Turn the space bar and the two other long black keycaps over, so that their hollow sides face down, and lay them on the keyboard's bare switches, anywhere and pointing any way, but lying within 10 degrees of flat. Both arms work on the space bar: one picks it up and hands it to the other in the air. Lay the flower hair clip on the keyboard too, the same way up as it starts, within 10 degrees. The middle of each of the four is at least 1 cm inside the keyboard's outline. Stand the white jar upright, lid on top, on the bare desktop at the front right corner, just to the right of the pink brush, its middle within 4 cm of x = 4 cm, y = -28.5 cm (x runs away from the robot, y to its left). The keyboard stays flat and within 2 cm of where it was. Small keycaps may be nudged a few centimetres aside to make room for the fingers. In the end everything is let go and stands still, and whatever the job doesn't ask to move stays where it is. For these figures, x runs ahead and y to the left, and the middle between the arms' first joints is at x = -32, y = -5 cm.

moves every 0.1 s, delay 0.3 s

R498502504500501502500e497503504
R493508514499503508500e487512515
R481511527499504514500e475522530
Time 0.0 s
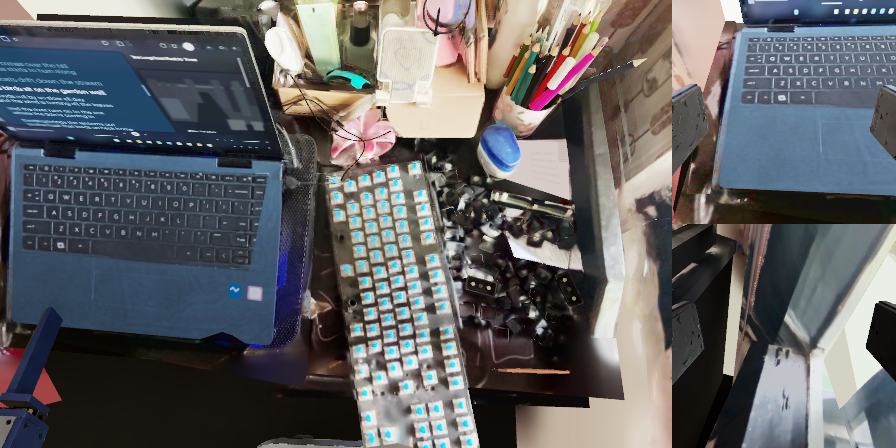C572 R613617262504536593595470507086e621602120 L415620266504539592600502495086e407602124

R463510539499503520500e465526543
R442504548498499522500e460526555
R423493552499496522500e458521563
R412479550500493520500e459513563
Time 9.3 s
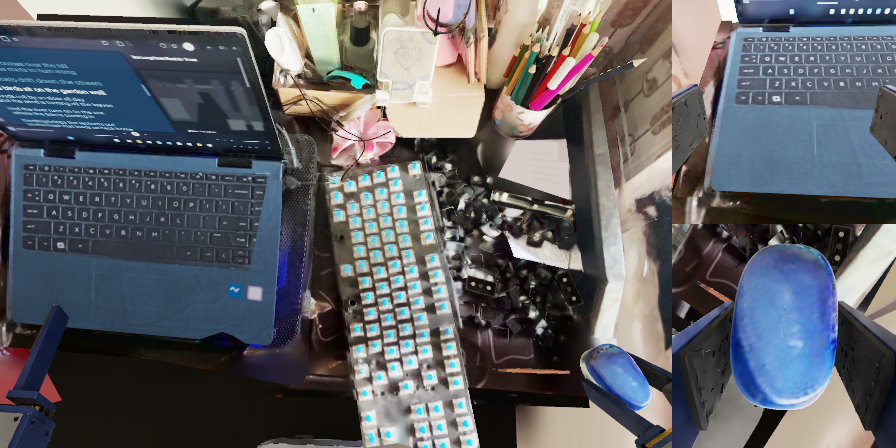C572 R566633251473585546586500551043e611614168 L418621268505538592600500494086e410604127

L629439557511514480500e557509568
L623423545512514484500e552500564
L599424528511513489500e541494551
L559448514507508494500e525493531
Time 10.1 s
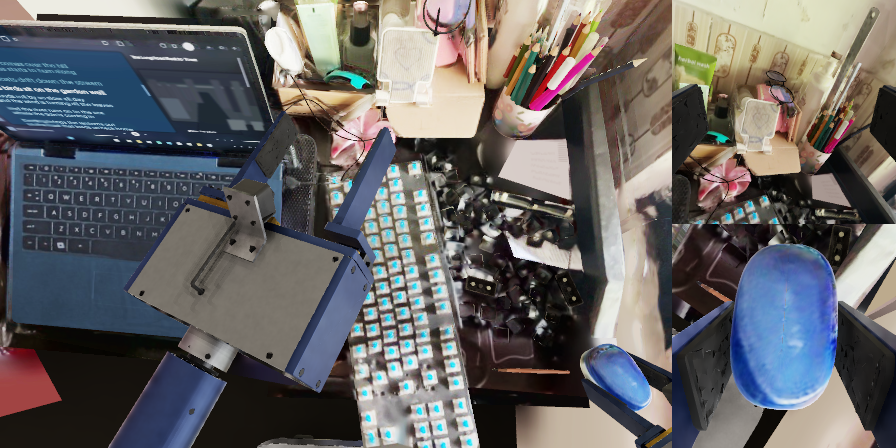C572 R566633251473585546586500551043e611614168 L498587298545510589584462462086e447611166

hold
L503503501499500500500e502499502
L513512504495501502500e503499509
L524523508491503504500e504498518
L532532511489504505500e506496526
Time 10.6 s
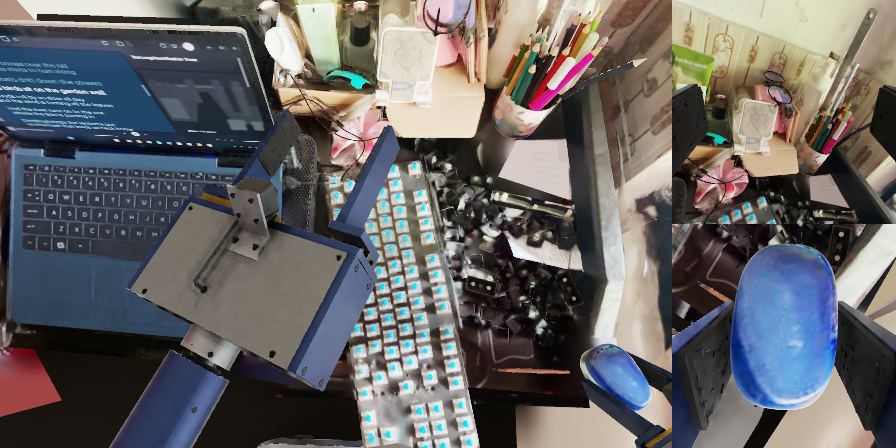C572 R566633251473585546586500551043e611614168 L499588298545510589584462462086e447610167

L534539513486503507500e507494531
L532544513485502510500e508491537
L526545513484500512500e509487539
L517544512483498514500e510484541
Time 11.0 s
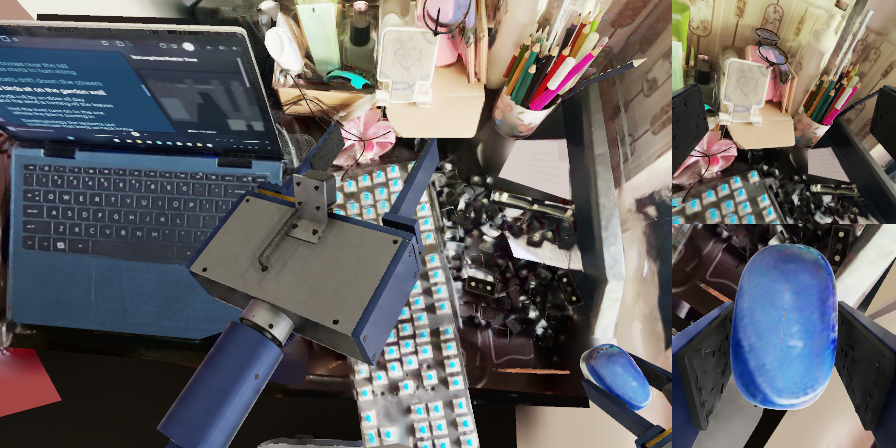C572 R566633251473585546586500551043e611614168 L510600301547527584585463464086e449609175

L507539511485495515500e509481541
L496532511487492516500e509479538
L486524511489491516500e509477535
L479516510491490515500e508477531
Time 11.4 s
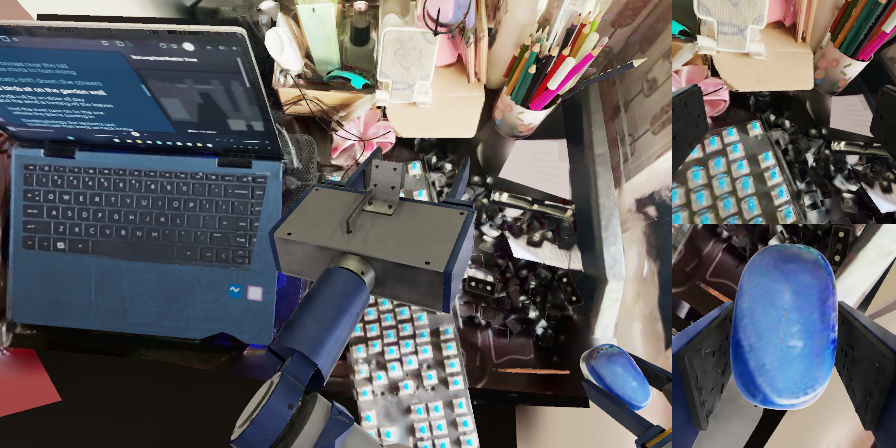C572 R566633251473585546586500551043e611614168 L520622305538556574592472474086e453603192

L476509509493490514500e507478527
L476503508496491512500e506481521
L480499506498493509500e504486515
L489498503499496506500e503491509
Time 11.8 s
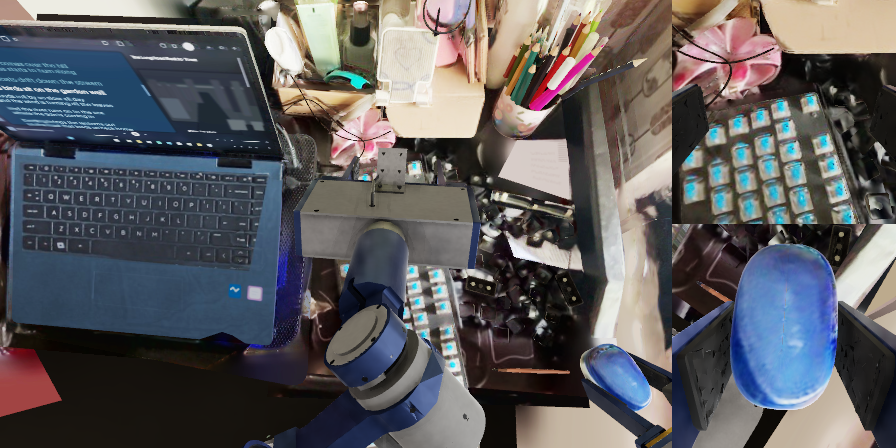C572 R566633251473585546586500551043e611614168 L513633310512573567599493491086e457594206

L497498501e502496503
hold
hold
hold
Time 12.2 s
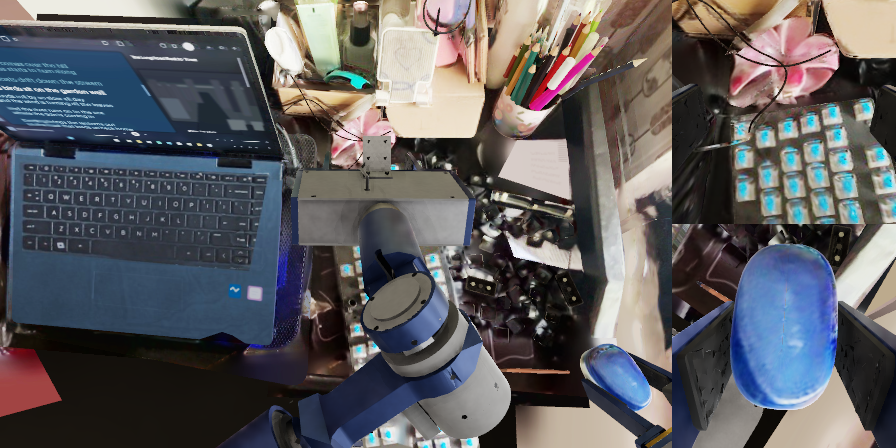C572 R566633251473585546586500551043e611614168 L506633312497576565600504500086e459589211

hold
R502504501 L499503505
R504509501 L498507509
R505509500 L499507510
R504508501 L499507509
R503507501 L499506508
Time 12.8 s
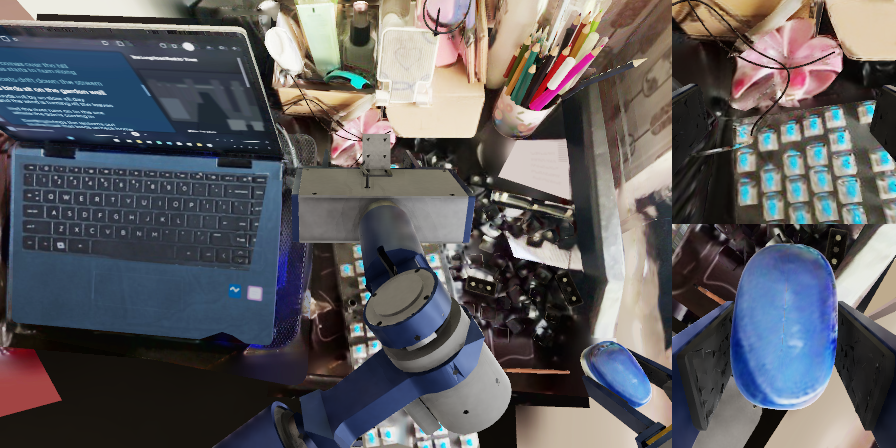C572 R566634252473584546586499551043e611614167 L506634313496576565600505500086e459588212

R503507500 L499505508
R503507501 L499505507
R503506501 L500505506
R503505500e508499499 L500505505
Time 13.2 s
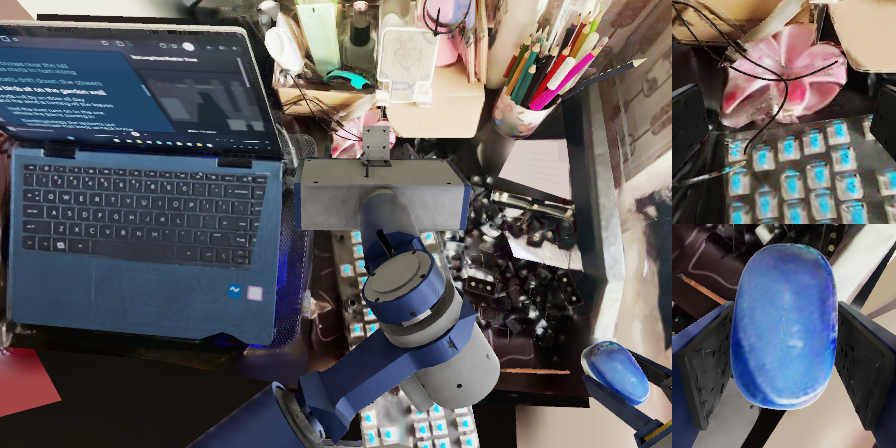C572 R568637252473585546586499551043e613614164 L506636316496576565600505500086e459586215

R503505500e508498499 L500504504
R503504501 L499504504
R502504500 L499504504
R501504500 L500503503
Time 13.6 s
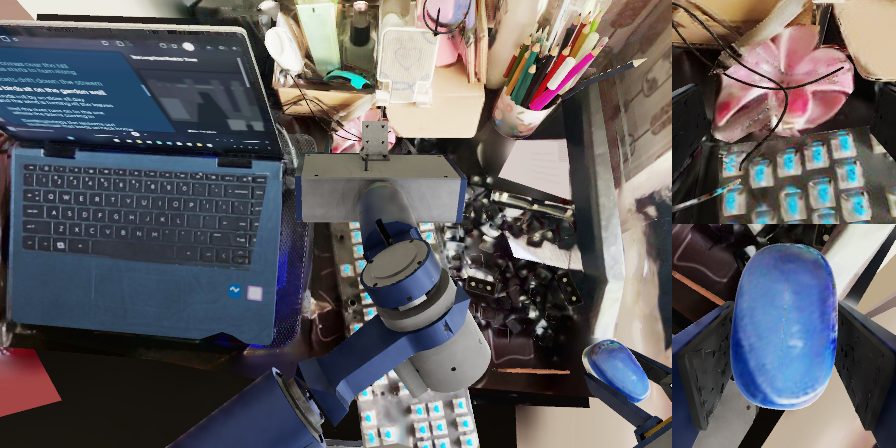C572 R570640252473585546586499551043e615614163 L506639319496576565600505500086e459584216

R501504500 L500503503
R501504500 L500503503
R501503500 L500503503
R501503500 L500503503
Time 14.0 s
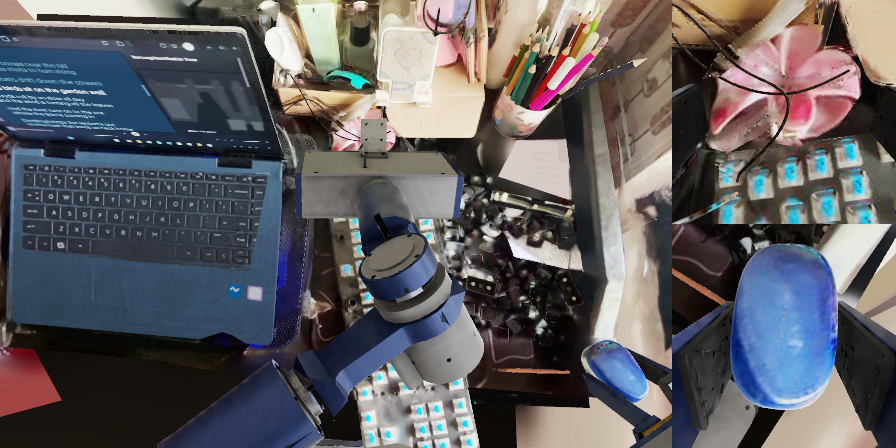C572 R570641252473585546586499551043e616613162 L506640320496576565600505500086e459583218

R500504500 L500503503
R500504500 L500502502
R500504500 L500502503
R501504500e506499500 L500503503
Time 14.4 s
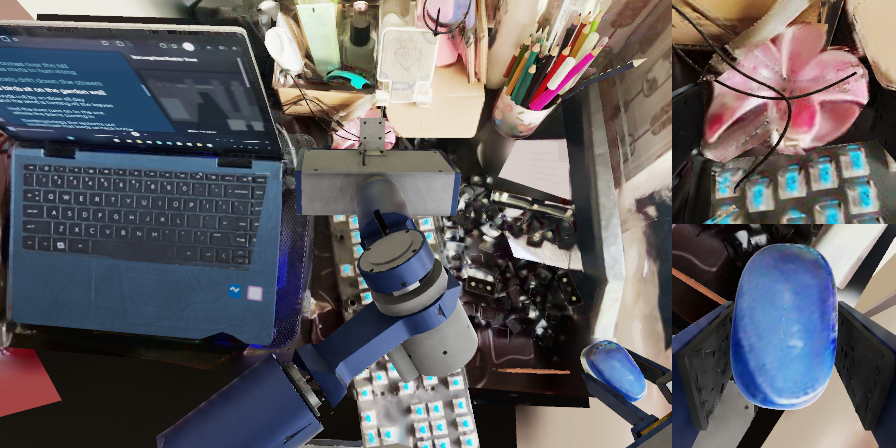C572 R570643252473585546586499551043e617613161 L505642322496576565600505500086e459582219

R501504500e506499500 L500503503
R501504500 L500503503
R500504500 L500502503
R500502500500500500518 L500501501500499499477
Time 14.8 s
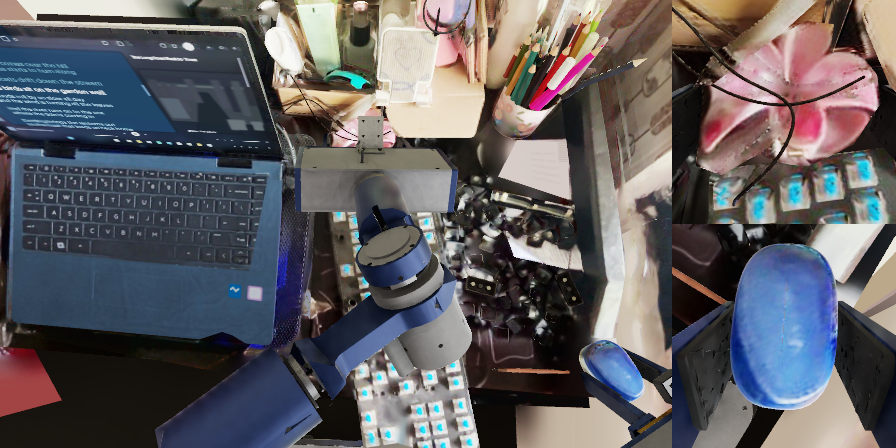C572 R571644253473585546586499551043e618613160 L505643323496576565600505500086e459581220

R500501499499500500518 L500500500500499499477
R500500499499500500508 L500500500500500500484
L500500500500500500484
L500500500500500500484
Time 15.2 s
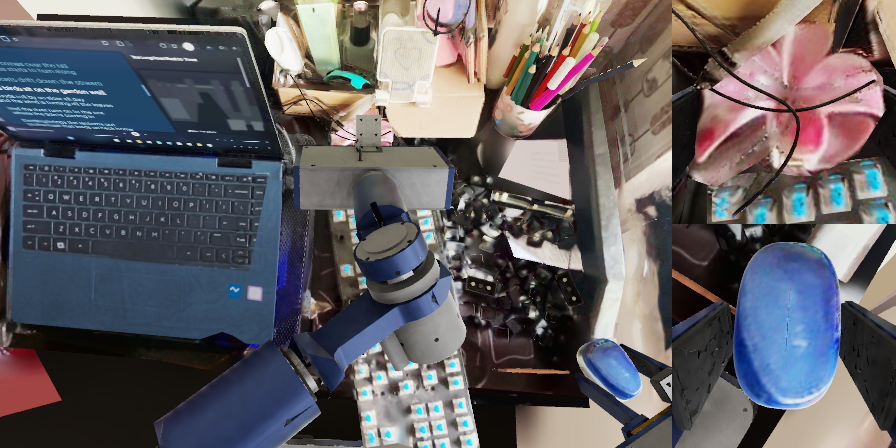C572 R571645253473584547586499551053e618613159 L504644324496576565600505500081e459580221

hold
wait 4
R500488500 L500492500
R501475499 L500485500
R500474501501499499500 L501483500
